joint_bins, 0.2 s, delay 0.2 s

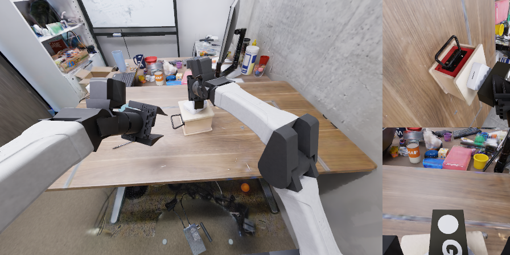R joints 25 138 134 -24 17 9, 615 -19 171, 89 8 -46, 9 -100 0, 35. L joints -8 87 73 -29 12 -80, 406 115 207, 68 -30 -67, 61 -27 74, 69. Camera 71 42 542, 69 -5 -73, -8 -100 -1

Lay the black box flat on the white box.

128 128 128 128 128 128 255 128 128 128 128 128 128 241
